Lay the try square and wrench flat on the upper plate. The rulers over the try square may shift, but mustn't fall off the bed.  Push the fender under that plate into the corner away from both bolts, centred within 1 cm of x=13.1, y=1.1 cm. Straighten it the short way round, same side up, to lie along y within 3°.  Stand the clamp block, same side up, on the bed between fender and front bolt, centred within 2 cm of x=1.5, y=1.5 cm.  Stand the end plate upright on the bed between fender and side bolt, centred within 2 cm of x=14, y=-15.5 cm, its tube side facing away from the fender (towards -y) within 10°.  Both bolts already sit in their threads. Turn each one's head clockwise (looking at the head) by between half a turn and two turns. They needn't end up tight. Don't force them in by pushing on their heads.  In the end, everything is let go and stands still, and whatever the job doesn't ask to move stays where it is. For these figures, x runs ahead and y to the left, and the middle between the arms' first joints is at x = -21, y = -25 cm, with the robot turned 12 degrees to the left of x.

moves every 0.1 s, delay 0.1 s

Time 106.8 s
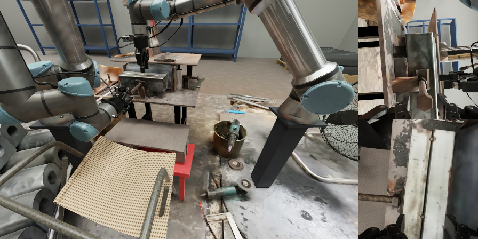C534 R448558455499600501509500600064 L437573415520500598508400498045

R515490500501494503490 L500500501501499503490
R540488497502483504500 L501500500501500502481
R563487494503473506500 L501500499500500501481
R585487491504463507500 L501500499502500508486
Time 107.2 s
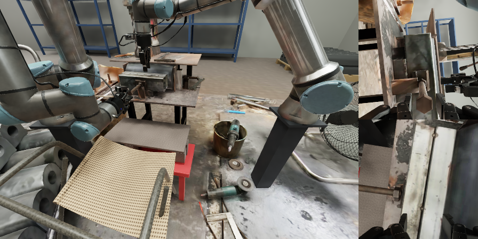C534 R454556455496600501500499600055 L436573416519500598511401497035

R600487489505457508500 L501500499503500515491
R607487487505454508500 L501500499507500530495
R611488487505453508500 L501500499509500543500
R612490488505456508500 L501500499513500560500
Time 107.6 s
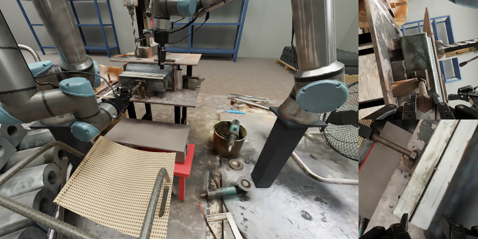C534 R478552453489599502465494594054 L437573416519499598527404494026

R612493489505458507500 L501501499516500573500
R612497492504464506500 L501501500518500583500
R611501495504469505500 L500501500519500589500
R608507501502479504500 L500501500520500592500
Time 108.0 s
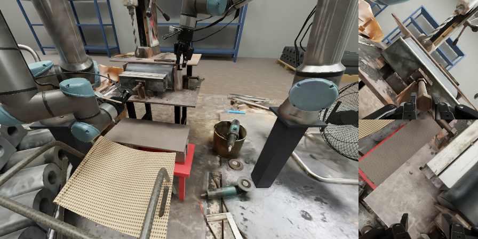C534 R506550451483598501437488577054 L437573415519499598577438484026

R606513506501488502500 L500500500520500595500
R600524516500503500500 L500500500521500598500
R596533525499514498500 L500500500522500600500
R580542537498516497500 L500500500522500603500
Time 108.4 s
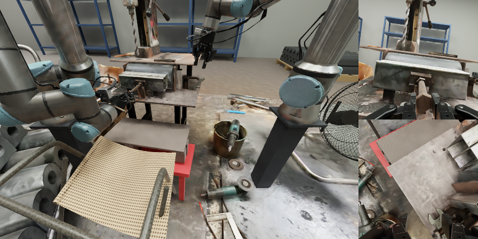C534 R531553454481598500432486572054 L437573415519500598598505481026

R567547547499513498500 L500500500523500606500
R545552559500501500500 L500500500523500609500
R528555568501490501500 L500500500524500611500
R509557576502477504500 L500500500525500614500
